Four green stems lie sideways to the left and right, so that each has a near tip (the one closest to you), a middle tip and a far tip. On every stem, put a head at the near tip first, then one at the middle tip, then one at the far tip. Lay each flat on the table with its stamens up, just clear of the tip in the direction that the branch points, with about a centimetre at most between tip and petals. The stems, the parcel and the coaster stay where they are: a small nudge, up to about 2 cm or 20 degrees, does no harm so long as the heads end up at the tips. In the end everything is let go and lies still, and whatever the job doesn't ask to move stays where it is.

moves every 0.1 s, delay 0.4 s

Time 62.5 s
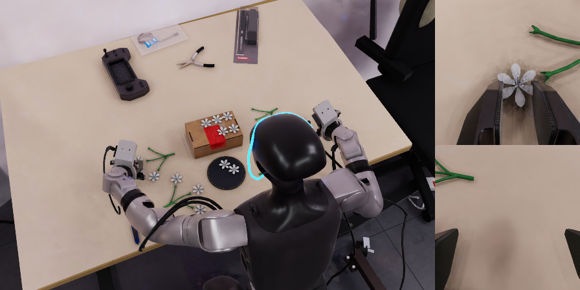C556 R570757454457540581581479554082e594738371 L442767418517565574598498479022e464725351

L500500500500500500505
L502489501
L503478501
L515462506499499500500
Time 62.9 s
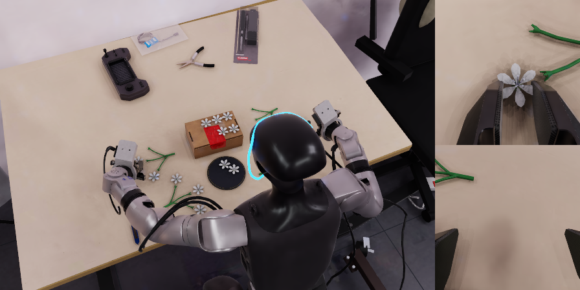C556 R570757454457540581581479554082e594738371 L442767418517565574598498479023e464725351

L526453511
L545455518498497499500
L555463521497496499500
L563474525496496499500
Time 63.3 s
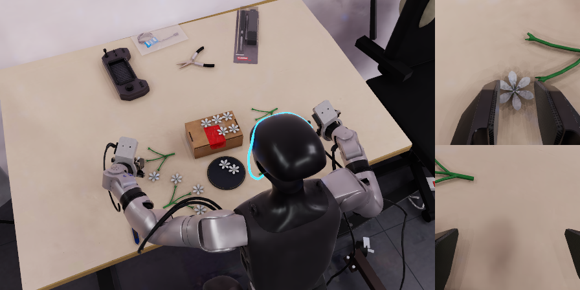C556 R570757454457540581581479554082e594738371 L443762419517565574598500478027e464724350

L564483525495496500500
L562494524494495500500
L561501523494495501500
L548506520495495502500
